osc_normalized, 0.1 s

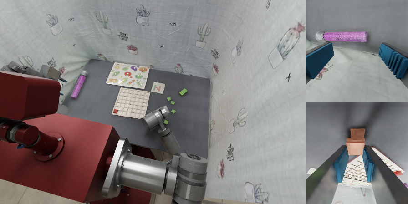R 351 -161 44, 31 29 -91, -68 73 0, 23. L 374 395 150, 33 1 -94, -94 -3 -33, 74. Camera -36 -268 910, 49 11 -86, 22 -97 0

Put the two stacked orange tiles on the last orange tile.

[-0.004, 0.005, -0.005, 0.000, 0.000, 0.000, 0.68, 0.000, 0.000, 0.000, 0.000, 0.000, 0.000, -1.00]
